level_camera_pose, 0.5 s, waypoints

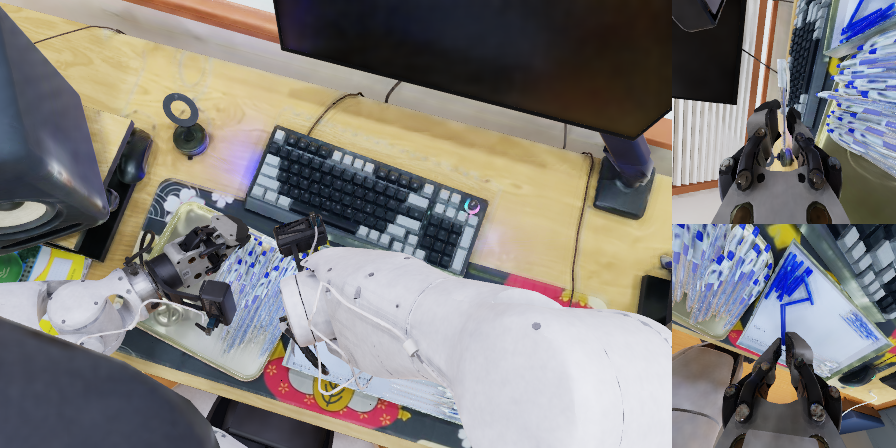R -3 857 115, -1 99 13, 95 -3 32, 4. L -146 850 224, 80 22 56, 4 91 -42, 8. Camera 958, 0 96 27, 100 0 0
R499714279499599513595497532004 L464712306580522556504591458008

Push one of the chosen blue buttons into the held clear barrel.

R497703288500600503565498576000 L464713306580522556504591458000
